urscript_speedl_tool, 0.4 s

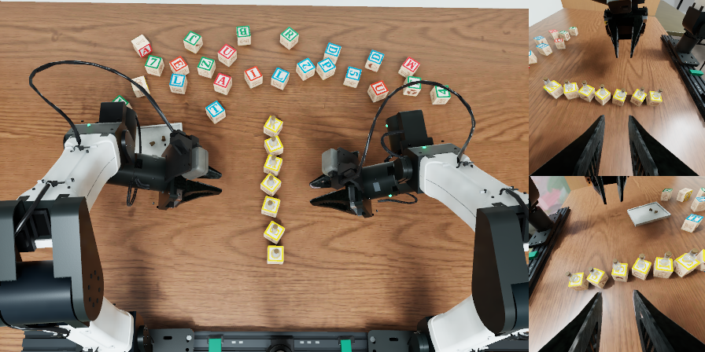R 107 776 247, -88 46 -5, 3 15 99, 34. L -75 752 257, 89 46 0, 5 -8 -100, 29. Camera 877, 2 94 34, 100 -2 0

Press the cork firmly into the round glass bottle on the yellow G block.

speedl(in_tool([-0.013, 0.063, -0.118, 0.00, -0.12, -0.02]), a=5) # right
rq_move(162) # right
speedl(in_tool([-0.018, -0.027, -0.046, 0.00, -0.08, 0.01]), a=5) # left
rq_move(172) # left
